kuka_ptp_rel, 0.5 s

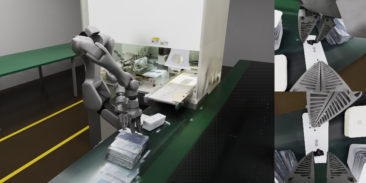R joints 19 -47 -145 -116 -17 -6 46, 426 -222 17, 13 -5 -99, 37 93 0, 42. L joints 88 16 46 -119 -51 55 28, 327 -199 17, 36 -61 -70, -57 -74 36, 0. Camera 962 -1666 876, -32 88 -34, 94 34 0

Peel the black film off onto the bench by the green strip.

R: PTP_REL {A1 -0.08, A2 -0.03, A3 0.06, A4 0.13, A5 -0.06, A6 0.10, A7 -0.14}
R: GRIP(12.0)
L: PTP_REL {A1 0.01, A2 0.05, A3 -0.04, A4 -0.23, A5 0.04, A6 -0.05, A7 0.03}
